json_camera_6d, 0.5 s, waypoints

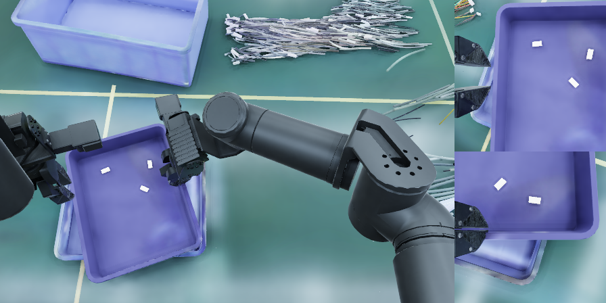R -113 66 825, -20 36 91, 93 -23 30, 4. L -341 79 723, -4 42 91, 37 85 -37, 29. Camera 872, 4 -42 -91
{"right": {"position": [-0.113, 0.066, 0.825], "rotation": [-0.318, -0.905, 0.284, 0.927, -0.233, 0.295], "gripper": 0.004}, "left": {"position": [-0.341, 0.079, 0.723], "rotation": [0.927, -0.325, 0.187, 0.373, 0.850, -0.373], "gripper": 0.029}}

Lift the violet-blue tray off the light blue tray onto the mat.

{"right": {"position": [-0.112, 0.060, 0.812], "rotation": [-0.317, -0.905, 0.284, 0.927, -0.232, 0.295], "gripper": 0.000}, "left": {"position": [-0.341, 0.079, 0.722], "rotation": [0.927, -0.324, 0.187, 0.373, 0.849, -0.374], "gripper": 0.028}}
